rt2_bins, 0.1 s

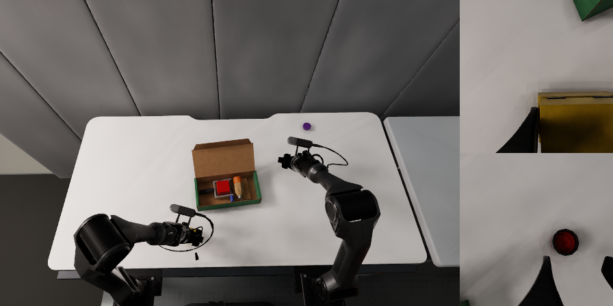R 442 -258 76, 49 -12 -87, -24 -97 0, 57. L 183 150 22, 25 -6 -97, -26 -97 0, 72. Camera -46 5 1025, 49 -1 -87, 0 -100 1

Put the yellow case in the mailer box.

0 127 128 129 126 130 131 107 128 127 131 128 126 125 105
